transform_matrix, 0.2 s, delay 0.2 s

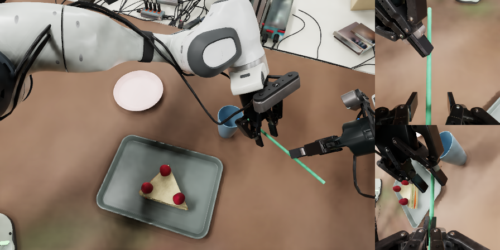R 451 -197 199, -22 66 -71, 54 -53 -66, 4. L 484 -125 172, -37 -52 -77, -81 58 0, 48. Camera 159 -18 754, 44 16 -88, 34 -94 0
right matrix: 0.813 0.538 -0.223 0.451 0.531 -0.528 0.663 -0.197 0.239 -0.658 -0.714 0.199; gripper: 0.004
left matrix: -0.451 -0.814 -0.367 0.484 -0.628 0.581 -0.517 -0.125 0.634 -0.003 -0.773 0.172; gripper: 0.048

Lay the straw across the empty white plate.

right matrix: 0.814 0.537 -0.222 0.451 0.530 -0.529 0.663 -0.197 0.238 -0.658 -0.715 0.198; gripper: 0.000
left matrix: -0.450 -0.819 -0.356 0.488 -0.638 0.574 -0.514 -0.126 0.625 -0.004 -0.781 0.180
